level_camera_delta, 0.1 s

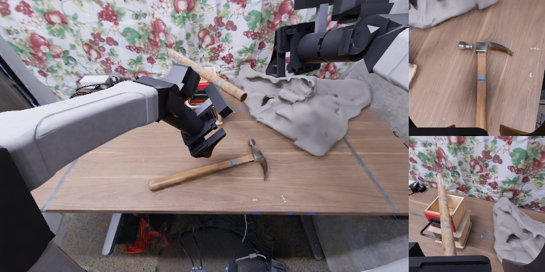R 197 233 461, -32 41 85, 94 -1 35, 64. L -7 406 343, 57 78 26, 33 7 -94, 63. Camera 545, -1 73 69, 100 1 0

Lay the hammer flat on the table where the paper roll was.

R500500500500500500499 L487501479491502504499
